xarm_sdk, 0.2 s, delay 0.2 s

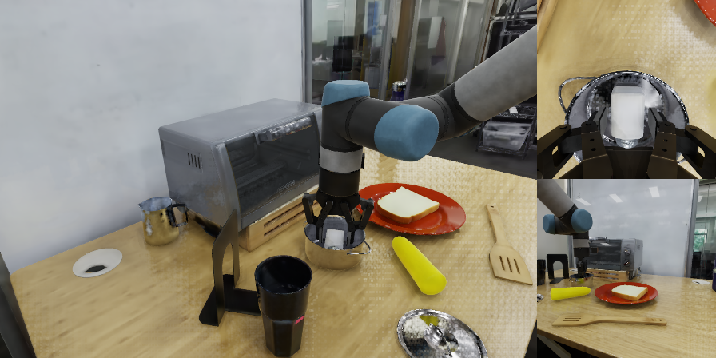R 501 34 43, 0 0 -100, -82 -57 0, 46. Camera 168 490 423, 69 -59 -41, -65 -76 -2
arm.set_servo_cartesian([501.4, 34.2, 42.7, -180.0, 0.1, -55.4])
arm.set_gripper_position(464)

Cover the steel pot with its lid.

arm.set_servo_cartesian([498.7, 35.1, 77.7, -180.0, 0.1, -54.7])
